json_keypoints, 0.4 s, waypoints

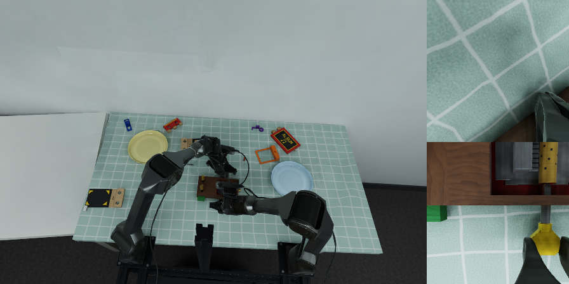R 169 -37 29, 25 -2 -97, -4 -100 1, 26. L 311 -26 16, -18 -34 -92, -44 -81 38, 0. Camera -141 30 1025, 53 1 -85, 6 -100 3
{"right": {"points": [138.6, -34.8, 144.9, 169.9, -14.2, 28.7, 168.3, -59.7, 29.1]}, "left": {"points": [332.6, 14.1, 127.0, 306.6, -34.5, 19.9, 315.4, -18.2, 12.2]}}

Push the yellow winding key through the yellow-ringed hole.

{"right": {"points": [143.7, -34.0, 144.8, 174.9, -19.9, 28.6, 173.4, -53.4, 29.0]}, "left": {"points": [329.6, 11.6, 129.6, 304.6, -37.8, 22.6, 313.6, -21.7, 14.9]}}
